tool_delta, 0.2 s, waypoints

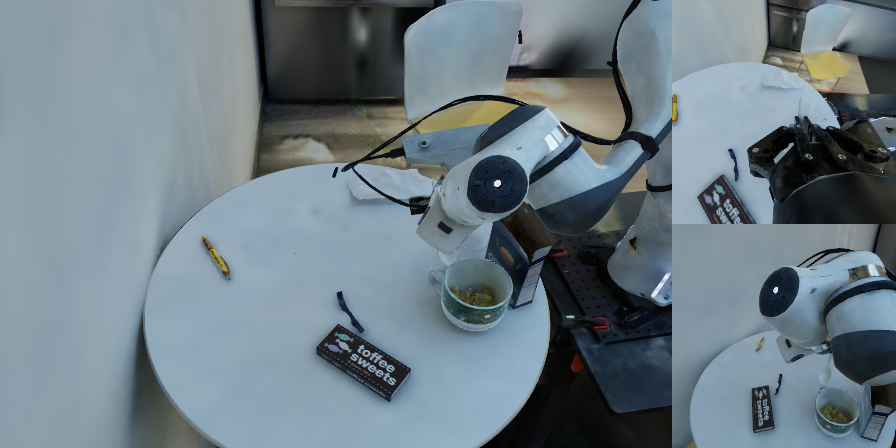R 186 727 805, -4 71 70, 99 -8 14, 11. Camera 922, 1 69 72, 100 -1 0

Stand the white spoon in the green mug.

R500533488494512509489
